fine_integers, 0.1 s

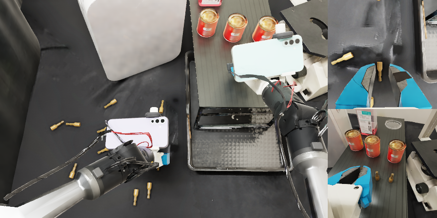R 488 -238 213, 82 9 -56, 11 -99 1, 5. L 260 -16 40, 28 -19 -94, -6 -98 18, 25. Camera 47 -20 886, 40 -1 -92, 1 -100 2
48772,-23773,21265,-27356,-1665,-14466,546,25959,-1603,3952,29215,-444,4197,2521

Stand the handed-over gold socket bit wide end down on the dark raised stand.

48724,-23697,20861,-27312,-1603,-14431,0,26023,-1381,2930,30140,-353,3005,2586
